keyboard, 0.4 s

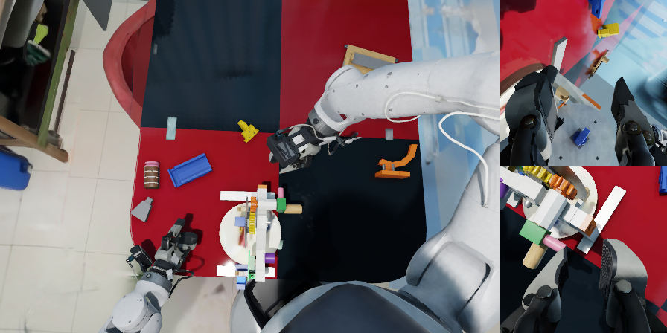R 68 767 177, -57 68 -47, -52 15 84, 28. L -184 889 30, 28 50 82, -28 -77 57, 45. Camera 994, 0 97 22, 100 0 0

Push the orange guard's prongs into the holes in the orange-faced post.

R> d49 r21 w27 i1 e16 l2 z5 L> a33 f8 w8 k13 q10 l1 z8
